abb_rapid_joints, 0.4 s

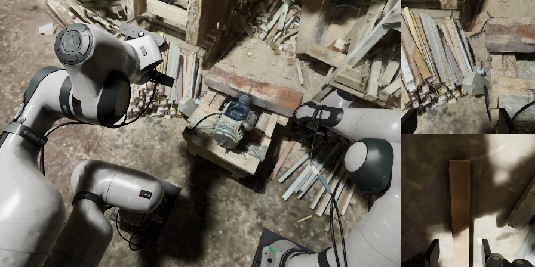R joints 5 46 1 -107 5 140 11, 553 -241 52, -22 4 -97, -18 -98 0, 51. L joints 9 -64 3 -163 -2 126 10, 344 367 511, 46 1 -89, 1 -100 0, 89. Camera 46 79 1093, 30 13 -95, 41 -91 0
T_ROB_R: MoveAbsJ [4.6,46.1,1.2,-107.2,4.7,140.3,11.4], vmax, fine, tool0;
T_ROB_R: g_MoveTo 51.2;
T_ROB_L: MoveAbsJ [8.5,-63.5,3.3,-163.1,-1.7,126.5,10.1], vmax, fine, tool0;
T_ROB_L: g_MoveTo 89.2;

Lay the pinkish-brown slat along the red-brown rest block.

T_ROB_R: MoveAbsJ [4.7,47.8,1.3,-106.7,4.7,141.6,11.3], vmax, fine, tool0;
T_ROB_R: g_MoveTo 51.6;
